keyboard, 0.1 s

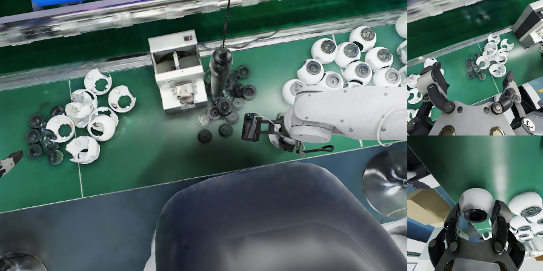R 218 858 136, 1 100 0, 15 0 99, 71. L -448 673 85, 15 59 79, 98 3 -20, 121. Camera 902, 0 99 15, 100 0 0

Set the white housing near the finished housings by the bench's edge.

R> d3 f1 x6
